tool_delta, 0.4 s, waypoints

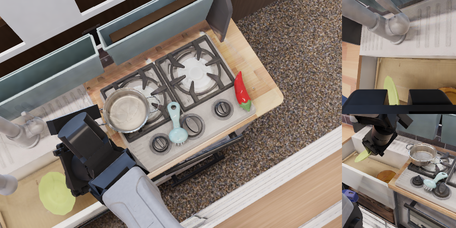R -203 731 32, -67 74 7, 68 57 46, 3. Camera 767, 0 97 24, 100 0 0

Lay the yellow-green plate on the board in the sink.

R486486571499507501497
